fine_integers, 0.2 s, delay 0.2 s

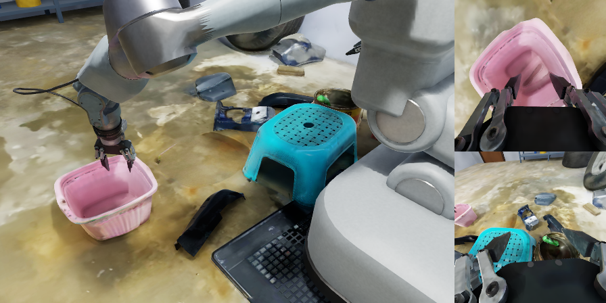R 300 -315 389, 78 25 -57, 29 -96 -2, 101. L 498 488 171, 21 -7 -97, -65 -75 -8, 60. Camera -265 746 778, 61 -54 -59, -66 -75 0
29984,-31460,38866,-26237,-3754,-13683,10140,49818,48754,17148,-29154,11029,-3532,6007

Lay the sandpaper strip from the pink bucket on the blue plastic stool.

29983,-31460,38866,-26237,-3754,-13683,10140,50989,50275,15196,-26554,14866,-3805,4167
